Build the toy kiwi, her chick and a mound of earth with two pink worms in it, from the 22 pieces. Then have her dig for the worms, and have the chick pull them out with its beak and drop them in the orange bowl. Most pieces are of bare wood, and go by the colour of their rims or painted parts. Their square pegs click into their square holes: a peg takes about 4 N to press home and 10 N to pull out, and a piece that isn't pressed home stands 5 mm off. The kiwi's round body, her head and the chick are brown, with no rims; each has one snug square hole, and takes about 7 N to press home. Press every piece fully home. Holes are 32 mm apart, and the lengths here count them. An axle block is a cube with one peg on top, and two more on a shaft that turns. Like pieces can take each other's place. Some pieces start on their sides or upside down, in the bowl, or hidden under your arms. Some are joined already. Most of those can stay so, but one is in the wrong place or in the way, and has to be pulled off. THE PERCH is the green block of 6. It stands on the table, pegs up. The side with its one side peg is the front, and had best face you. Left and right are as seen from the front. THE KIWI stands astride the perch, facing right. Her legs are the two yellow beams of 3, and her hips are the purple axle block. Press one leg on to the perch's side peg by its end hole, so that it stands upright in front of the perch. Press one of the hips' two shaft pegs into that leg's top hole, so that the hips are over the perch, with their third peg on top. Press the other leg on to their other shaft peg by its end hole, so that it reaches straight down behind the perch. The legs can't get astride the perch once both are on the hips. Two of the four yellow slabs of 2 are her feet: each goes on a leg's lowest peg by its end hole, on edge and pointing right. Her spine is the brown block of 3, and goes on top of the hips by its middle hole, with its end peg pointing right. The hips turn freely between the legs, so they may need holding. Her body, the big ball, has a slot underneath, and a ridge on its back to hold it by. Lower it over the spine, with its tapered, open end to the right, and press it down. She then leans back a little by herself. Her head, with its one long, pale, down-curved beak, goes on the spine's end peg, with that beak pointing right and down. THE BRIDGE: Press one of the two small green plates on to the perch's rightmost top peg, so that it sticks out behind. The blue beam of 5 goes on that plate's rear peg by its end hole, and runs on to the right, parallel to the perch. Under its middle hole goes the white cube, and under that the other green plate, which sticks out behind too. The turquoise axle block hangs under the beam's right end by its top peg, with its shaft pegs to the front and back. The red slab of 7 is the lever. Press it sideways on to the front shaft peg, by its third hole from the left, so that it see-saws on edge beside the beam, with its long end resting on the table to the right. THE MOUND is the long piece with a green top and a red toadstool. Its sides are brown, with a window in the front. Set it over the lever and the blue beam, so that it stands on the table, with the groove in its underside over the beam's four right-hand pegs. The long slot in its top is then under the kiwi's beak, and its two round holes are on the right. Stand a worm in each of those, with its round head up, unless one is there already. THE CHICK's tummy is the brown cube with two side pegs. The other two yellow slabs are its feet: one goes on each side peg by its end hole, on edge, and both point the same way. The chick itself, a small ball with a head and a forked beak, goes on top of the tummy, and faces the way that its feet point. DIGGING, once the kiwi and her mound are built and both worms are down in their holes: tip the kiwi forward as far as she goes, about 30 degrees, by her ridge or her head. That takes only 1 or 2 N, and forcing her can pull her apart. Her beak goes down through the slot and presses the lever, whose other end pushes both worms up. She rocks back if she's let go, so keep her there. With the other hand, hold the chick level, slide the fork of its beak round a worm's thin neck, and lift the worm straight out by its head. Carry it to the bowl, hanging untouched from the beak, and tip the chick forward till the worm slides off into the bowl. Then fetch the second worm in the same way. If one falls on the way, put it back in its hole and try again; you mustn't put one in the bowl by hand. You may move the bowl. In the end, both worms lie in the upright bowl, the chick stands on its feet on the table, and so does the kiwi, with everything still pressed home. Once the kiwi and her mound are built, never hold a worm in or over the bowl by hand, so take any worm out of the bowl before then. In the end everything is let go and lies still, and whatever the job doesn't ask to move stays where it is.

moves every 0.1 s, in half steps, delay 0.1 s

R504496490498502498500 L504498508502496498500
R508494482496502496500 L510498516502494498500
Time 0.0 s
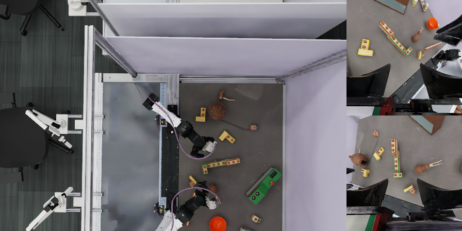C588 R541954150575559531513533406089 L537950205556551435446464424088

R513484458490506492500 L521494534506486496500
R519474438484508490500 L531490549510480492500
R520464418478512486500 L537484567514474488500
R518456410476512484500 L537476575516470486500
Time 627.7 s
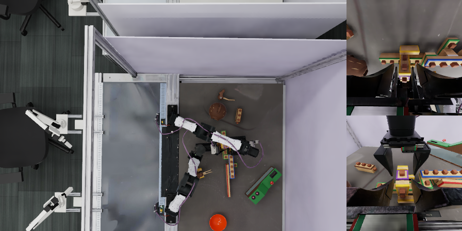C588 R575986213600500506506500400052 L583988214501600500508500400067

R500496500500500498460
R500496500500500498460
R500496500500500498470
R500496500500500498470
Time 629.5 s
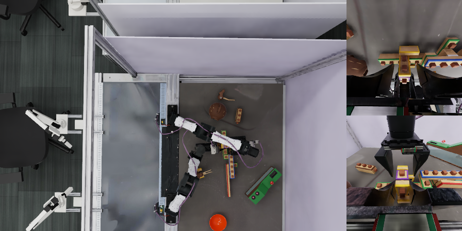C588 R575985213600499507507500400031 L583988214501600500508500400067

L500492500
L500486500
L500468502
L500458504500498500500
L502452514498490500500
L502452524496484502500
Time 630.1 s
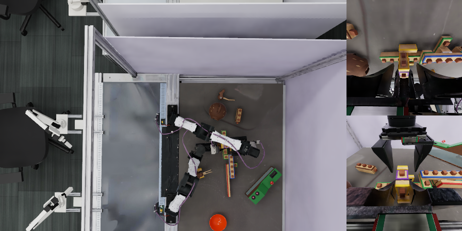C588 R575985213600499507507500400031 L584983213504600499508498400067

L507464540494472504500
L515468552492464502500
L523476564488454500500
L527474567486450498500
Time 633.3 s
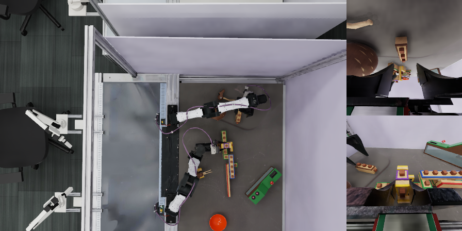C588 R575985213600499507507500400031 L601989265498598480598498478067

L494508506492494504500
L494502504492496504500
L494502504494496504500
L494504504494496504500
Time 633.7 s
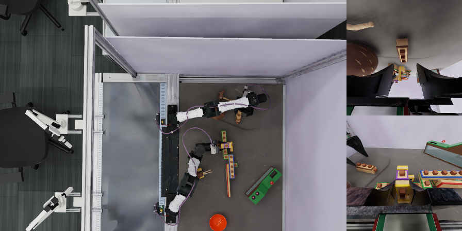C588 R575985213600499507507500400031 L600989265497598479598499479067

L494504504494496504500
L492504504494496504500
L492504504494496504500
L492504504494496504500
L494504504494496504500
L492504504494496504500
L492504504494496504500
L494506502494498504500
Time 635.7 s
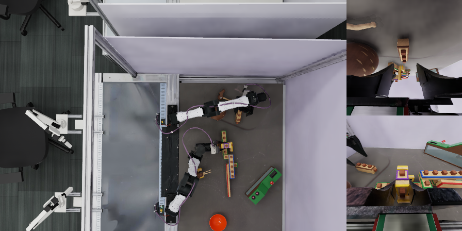C588 R575985213600499507507500400031 L600989266496597477598499481067

hold
hold
hold
hold
L498504496500500498483
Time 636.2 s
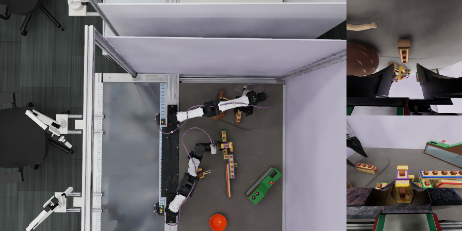C588 R575985213600499507507500400031 L600990266495597477598500481067

L496508496500498498483
L496512494500498498487
L502502494500498494500
L510488496502498488500
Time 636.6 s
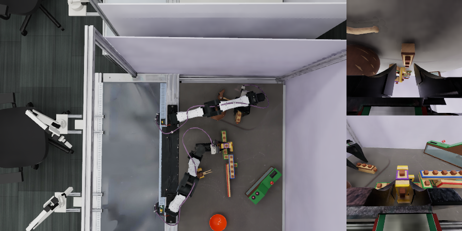C588 R575985213600499507507500400031 L597995265490596475598505481050

L510486494504498486500
L510478494504500486500
L514474494504500484500
L516472496504500482500
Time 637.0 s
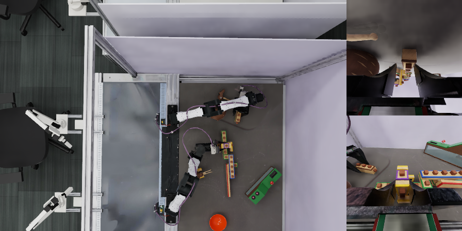C588 R575985213600499507507500400031 L596999265490596475598506483050

L514476494504500484500
L512478492504500486500
L514478492504500486500
L514480492504500486500
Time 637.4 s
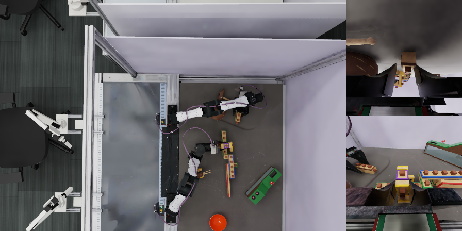C588 R575985213600499507507500400031 L597999265491596475598505483050

L512480492504502486500
L512476492504502486500
L514468492504502486500
L514464492504502486500
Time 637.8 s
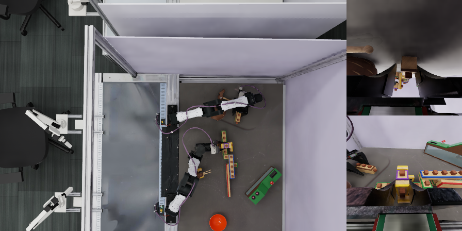C588 R575985213600499507507500400031 L596999265491596475599505484050

L514462492504502486500
L512462492504502486500
L512462492504502486500
L510462492504502488500
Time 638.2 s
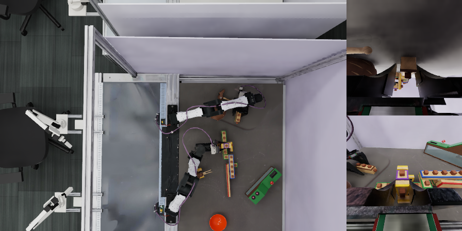C588 R575985213600499507507500400031 L597999265492596475599504484050

L510462492504502488500
L510462492504502488500
L510462492504502488500
L510462492504502488500
L510462492504502488500
L510462492504502488500
L510464492504504488500
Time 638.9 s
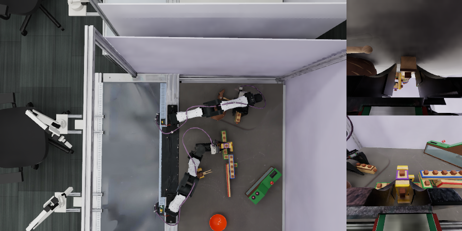C588 R575985213600499507507500400031 L597999265493597475599503484050

L508472492502504492500
L504490494
L500504498
L500506500
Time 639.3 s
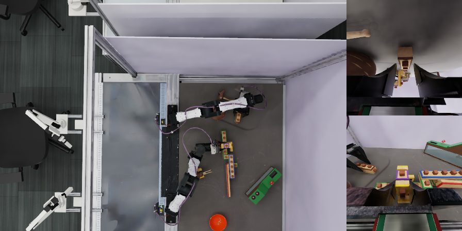C588 R575985213600499507507500400031 L598998264497597476599499483050

L500506500
L500506500
L500506500
L500506500
L500506500
L500506500
L500506500
L498508500
L498510500
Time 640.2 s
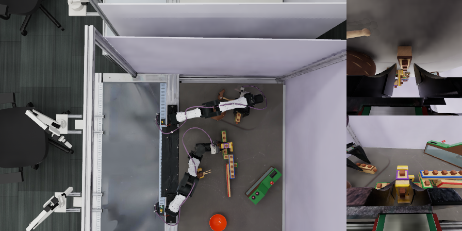C588 R575985213600499507507500400031 L599998264498597476599498483050

L496512500
L498512500
L498512498
L498512500
L496512500
L496512500
L498512500
L498512500
L498512500
L498514500
L496514500
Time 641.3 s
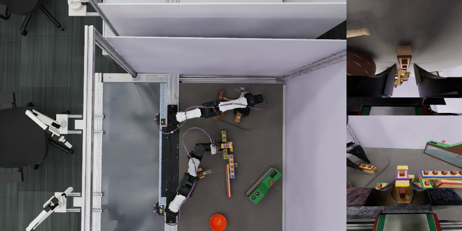C588 R575985213600499507507500400031 L599997264498597476599498483050

L496514500
L496512500
L496512500
L496512500
L496512500
L496512500
L496512500
L498512500
L498508500
L498506500
hold
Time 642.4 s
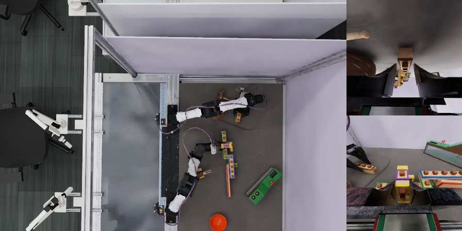C588 R575985213600499507507500400031 L598999264496597476599499483050

hold
L500500500500500498460
L500500500500500498460
L500500500500500500461
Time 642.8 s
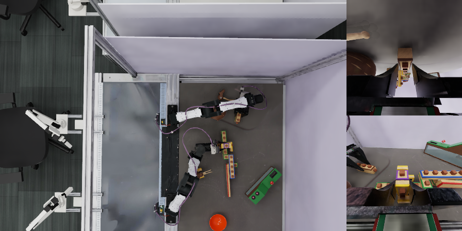C588 R575985213600499507507500400031 L598999264496597476599499483035

L500500500500500500470
L498500500500500500470
L498500500500500500470
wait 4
L500494500
L500488500
L498472494
L498456490
L495434472498496500490
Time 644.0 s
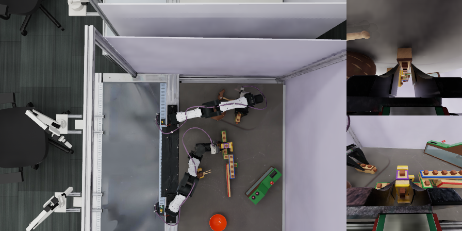C588 R575985213600499507507500400031 L597999264495597476598501483031

L497412454496494500490
L491398428492488502490
L486382408488484502490
L476372392484480502490
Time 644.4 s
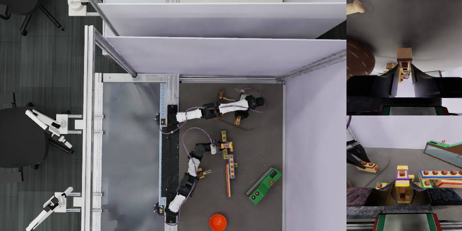C588 R575985213600499507507500400031 L597994258492596475598504483031

L472364387482478502490
L478386418486480500490
L471406427486480504490
L467426433486478508490
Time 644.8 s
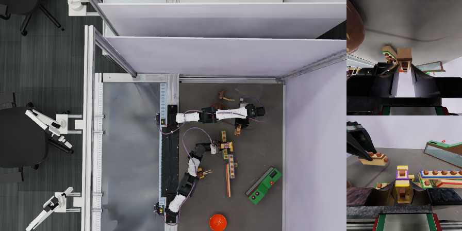C588 R575985213600499507507500400031 L594980241492595468599505487031

L463434429486478510490
L456432417486480512490
L454432411484480510490
L454438417484480510490
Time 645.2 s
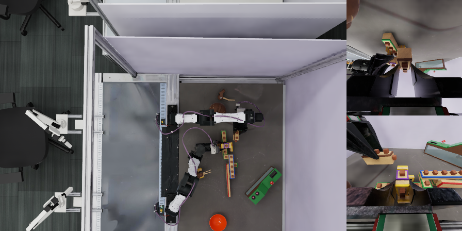C588 R575985213600499507507500400031 L589977233488593465599510493031

L463448441486482508490
L475452452488482502490
L481456460490484500490
L479460462490484502490
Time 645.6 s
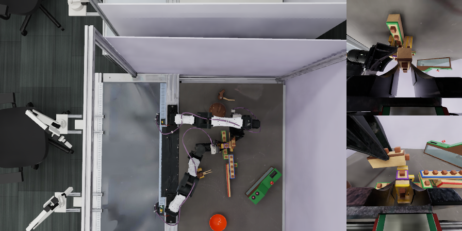C588 R575985213600499507507500400031 L582974224483590461598518498031

L483456460490488500490
L485458464490488498490
L489460472492490498490
L490462476492490498490
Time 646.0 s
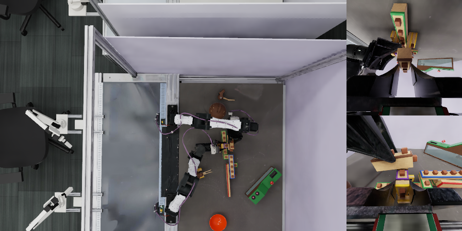C588 R575985213600499507507500400031 L580973220482589459598520500031

L490462478492490498490
L488462478492490498490
L486462476492492498490
L490462480492492496490
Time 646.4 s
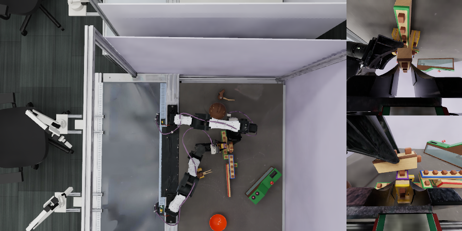C588 R575985213600499507507500400031 L579973218481589458598522502031

L494464484492494496490
L496466488494494496490
L498466490494494496490
L498466490494494494490
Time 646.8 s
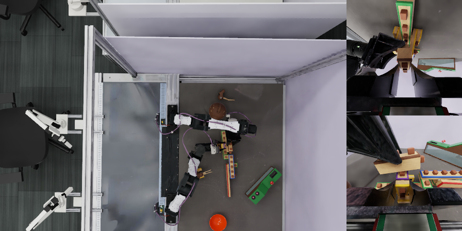C588 R575985213600499507507500400031 L578973217481588457597522502031

L498466490494494494490
L498466490494494494490
L498466490494496496490
L498466492494496496490
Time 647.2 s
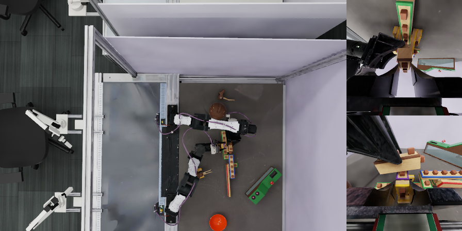C588 R575985213600499507507500400031 L578973217481588457597522503031

L498464490494496496490
L498466490494496496490
L498464490494496496490
L498466490494496496490
L498464490494496496490
L498464492494496496490
L498464490494496496490
L498464490494496496490
L498464490494496496490
L498466492494496496490
L498466490494496496490
L498466492494496494490
L498466492496496494490
L498468494496496496490
L498470494496496496490
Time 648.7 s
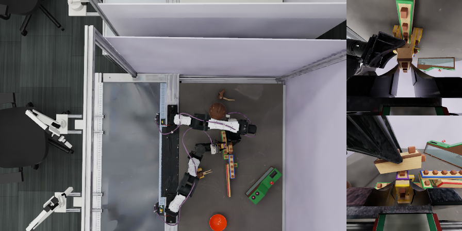C588 R575985213600499507507500400031 L578972216482588457598522503031

L498472494496496496490
L498472494496496496490
L498472494496496496490
L498472494496496496490
L498472494496496496490
L498476494496498496490
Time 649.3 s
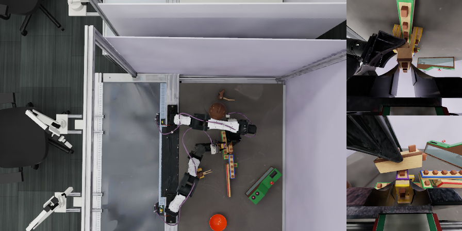C588 R575985213600499507507500400031 L578971216482588456598522503031

L498480496
L498484496
L500484496
L498486496
L498486496
L500484496
L500484496
L498484496
L500484496
L498484496
L500484496
L498484496
L500484496
L498486496
L498484496
L498486496
L500486496
L498484496
L498484496
L498486496
L498486496
L500486496
L496490500496500500490
L492492502494500502490
L488496504494502502490
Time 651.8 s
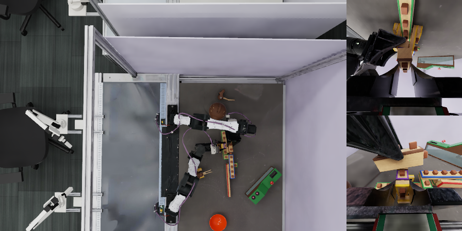C588 R575985213600499507507500400031 L578970216483588456598521504031

L488498506494502502490
L490498506
L494494506
L496492504
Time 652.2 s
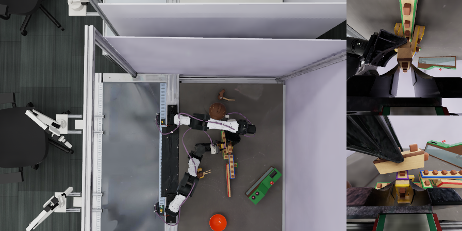C588 R575985213600499507507500400031 L577971216481587455597522502031

L496492504
L496492504
L496492504
L496492504
L496492504
L496492504
L496492504
L498492504
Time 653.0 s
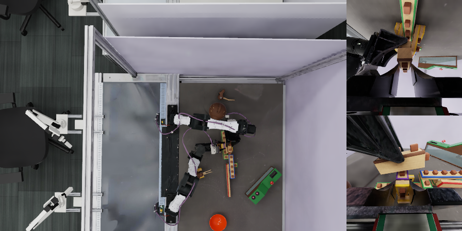C588 R575985213600499507507500400031 L576971215481587454597522502031

L498494506
L500496506
L500498506
L500498506
L500498504
L500498504
L500498504
L500498504
L500498504
L500498504
L500498504
hold
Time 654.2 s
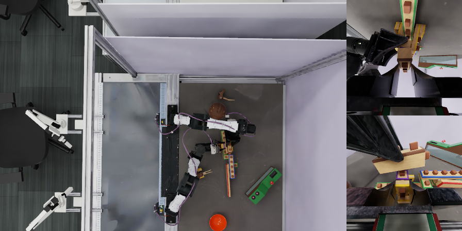C588 R575985213600499507507500400031 L576970216481587453598522501031

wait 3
L500498504
L500498506500498500490
L500498506
L500498504
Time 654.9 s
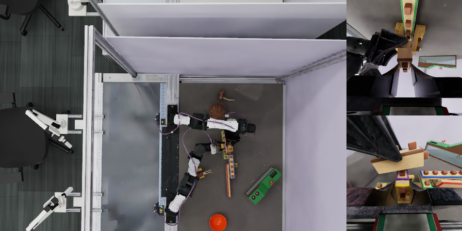C588 R575985213600499507507500400031 L576970216481586453597522502031

L500504502
L500508500
L500512500
L502514500
